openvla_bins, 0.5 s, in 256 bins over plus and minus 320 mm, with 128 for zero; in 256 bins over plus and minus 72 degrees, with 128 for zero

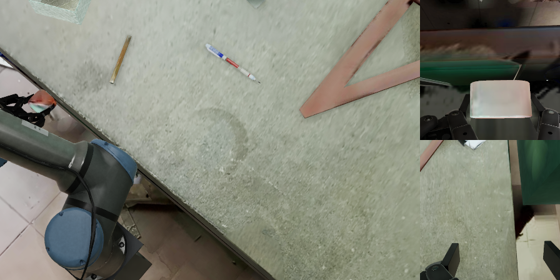R 403 217 825, 32 -7 94, 76 61 -21, 88. L -505 -105 1552, 53 -43 74, -76 -62 18, 61. Camera 1262, 0 -29 -96

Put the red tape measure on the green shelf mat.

128 128 128 128 128 128 255 153 103 148 128 128 128 62
